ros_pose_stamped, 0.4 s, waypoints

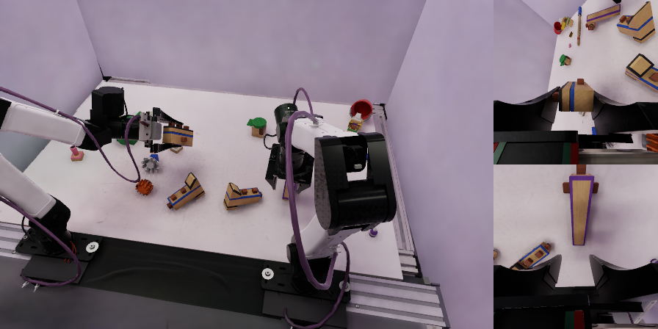R 236 -241 70, 37 0 -93, -5 -100 -2, 61. L 310 76 147, 31 -92 -24, -72 -7 -69, 59. Camera -346 -219 727, 70 11 -71, 15 -99 0
right_pose: {position: {x: 0.2363, y: -0.2407, z: 0.0699}, orientation: {x: -0.981, y: 0.027, z: -0.190, w: 0.004}}
right_gripper: {position: 0.0612}
left_pose: {position: {x: 0.3097, y: 0.0758, z: 0.1468}, orientation: {x: 0.415, y: -0.670, z: 0.601, w: 0.137}}
left_gripper: {position: 0.0588}

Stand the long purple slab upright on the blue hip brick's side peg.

right_pose: {position: {x: 0.2324, y: -0.2480, z: 0.0668}, orientation: {x: -0.981, y: 0.028, z: -0.189, w: -0.013}}
right_gripper: {position: 0.0614}
left_pose: {position: {x: 0.3000, y: 0.0758, z: 0.1442}, orientation: {x: 0.409, y: -0.673, z: 0.598, w: 0.150}}
left_gripper: {position: 0.0466}
